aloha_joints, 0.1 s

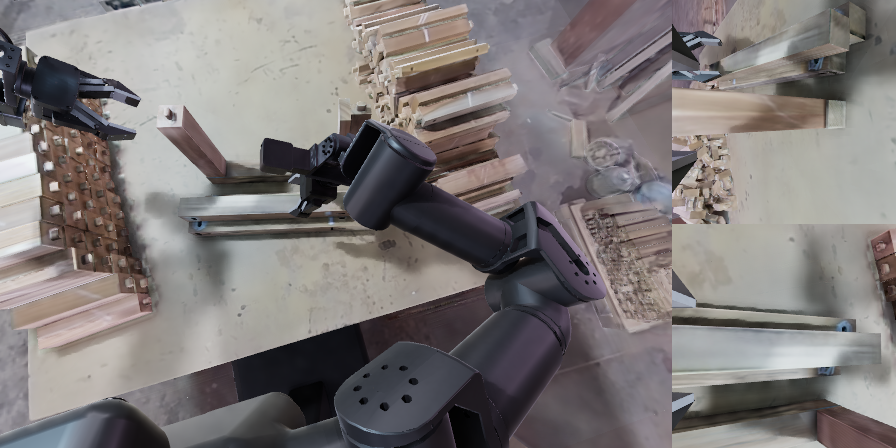R joints -24 -60 27 -133 -19 62 58, 377 -182 136, 12 52 -85, 97 -23 0, 62. L joints 73 151 65 -65 -114 -4 69, 550 59 267, -16 -70 -70, 97 -22 0, 60. Camera 149 -201 725, 24 -8 -97, -27 -96 1
[1.267, 2.628, 1.133, -1.134, -1.994, -0.078, 1.209, 0.56, -0.426, -1.056, 0.463, -2.326, -0.339, 1.083, 1.013, 0.58]

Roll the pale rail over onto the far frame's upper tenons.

[1.267, 2.628, 1.133, -1.134, -1.994, -0.078, 1.209, 0.57, -0.429, -1.050, 0.471, -2.324, -0.334, 1.082, 1.012, 0.58]
